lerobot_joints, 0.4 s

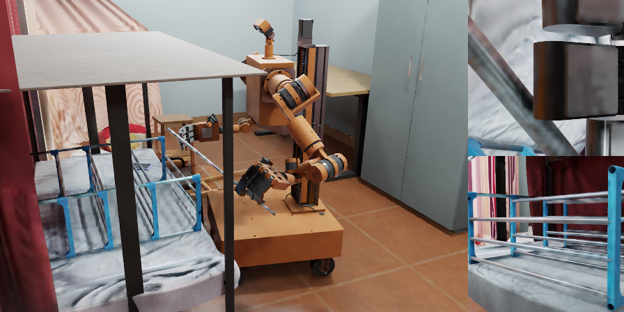R joints 54 -69 -85 -94 19 -27 90, 321 -323 216, -5 99 12, -59 -12 80, 114, tips -130 -31 147, -226 -161 109, -204 -194 105, -175 -219 94. L joints -56 -50 -36 113 112 -120 43, 259 493 205, 60 -25 -76, 18 97 -17, 0, tips -140 69 118, -121 91 112, -67 84 91, -45 108 82. Torso joints 358. Base. Camera 585 2129 964, -17 -92 -34, -98 18 0
{"right_j1.pos": 54.4, "right_j2.pos": -68.9, "right_j3.pos": -85.1, "right_j4.pos": -93.8, "right_j5.pos": 19.0, "right_j6.pos": -27.5, "right_j7.pos": 89.8, "right_grip.pos": 100, "right_thumb_x.pos": -130.4, "right_thumb_y.pos": -30.8, "right_thumb_z.pos": 146.5, "right_index_x.pos": -225.6, "right_index_y.pos": -161.3, "right_index_z.pos": 109.3, "right_middle_x.pos": -203.8, "right_middle_y.pos": -194.2, "right_middle_z.pos": 105.2, "right_ring_x.pos": -174.6, "right_ring_y.pos": -219.3, "right_ring_z.pos": 93.9, "left_j1.pos": -56.5, "left_j2.pos": -50.0, "left_j3.pos": -36.0, "left_j4.pos": 113.2, "left_j5.pos": 112.1, "left_j6.pos": -120.5, "left_j7.pos": 43.1, "left_grip.pos": 0, "left_thumb_x.pos": -140.1, "left_thumb_y.pos": 68.8, "left_thumb_z.pos": 117.7, "left_index_x.pos": -120.5, "left_index_y.pos": 91.3, "left_index_z.pos": 112.1, "left_middle_x.pos": -67.4, "left_middle_y.pos": 84.4, "left_middle_z.pos": 91.3, "left_ring_x.pos": -44.9, "left_ring_y.pos": 108.0, "left_ring_z.pos": 82.1, "t1.pos": 358.0, "forward.pos": 0.0, "left.pos": 0.0, "turn_left.pos": 0.0}

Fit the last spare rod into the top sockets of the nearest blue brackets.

{"right_j1.pos": 54.4, "right_j2.pos": -68.9, "right_j3.pos": -85.1, "right_j4.pos": -93.8, "right_j5.pos": 19.0, "right_j6.pos": -27.5, "right_j7.pos": 89.8, "right_grip.pos": 100, "right_thumb_x.pos": -131.2, "right_thumb_y.pos": -31.4, "right_thumb_z.pos": 146.0, "right_index_x.pos": -224.9, "right_index_y.pos": -160.8, "right_index_z.pos": 109.7, "right_middle_x.pos": -203.4, "right_middle_y.pos": -194.0, "right_middle_z.pos": 105.3, "right_ring_x.pos": -174.0, "right_ring_y.pos": -218.9, "right_ring_z.pos": 94.2, "left_j1.pos": -56.9, "left_j2.pos": -50.1, "left_j3.pos": -35.8, "left_j4.pos": 113.2, "left_j5.pos": 112.8, "left_j6.pos": -119.4, "left_j7.pos": 43.7, "left_grip.pos": 0, "left_thumb_x.pos": -140.5, "left_thumb_y.pos": 68.9, "left_thumb_z.pos": 117.5, "left_index_x.pos": -121.0, "left_index_y.pos": 91.8, "left_index_z.pos": 112.1, "left_middle_x.pos": -67.2, "left_middle_y.pos": 84.1, "left_middle_z.pos": 90.6, "left_ring_x.pos": -44.9, "left_ring_y.pos": 108.0, "left_ring_z.pos": 82.0, "t1.pos": 358.0, "forward.pos": 0.0, "left.pos": 0.0, "turn_left.pos": 0.0}
